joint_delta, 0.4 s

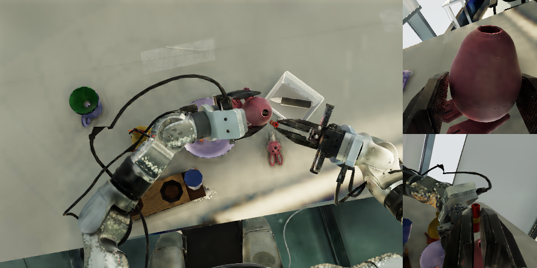R joints -37 -88 62 -2 82 -61 46, 266 -135 229, 39 89 22, 83 -45 33, 7. L joints -63 25 -45 15 -25 6 -36, 320 -119 146, 17 -95 -26, -92 -6 -38, 54. Camera 146 16 822, 21 -3 -98, -16 -99 0

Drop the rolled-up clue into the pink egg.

R521569437545520541544493 L500497502488497499502459
